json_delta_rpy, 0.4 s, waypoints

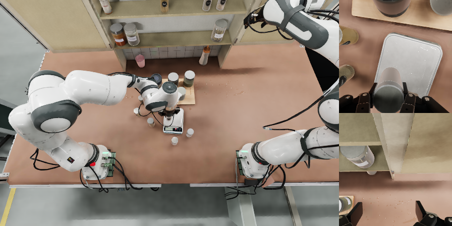R 628 -434 475, 36 1 -93, 3 -100 0, 84. L 253 34 115, -1 2 -100, 15 -99 -2, 44. Camera -92 24 1048, 36 1 -93, -1 -100 -1

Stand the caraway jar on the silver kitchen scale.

{"right": {"rotation": {"roll": 0.0, "pitch": 0.0, "yaw": -0.1}}, "left": {"position": {"x": 1.7, "y": -4.8, "z": -8.1}, "rotation": {"roll": -1.0, "pitch": -1.0, "yaw": -0.4}, "grip": 0.76}}
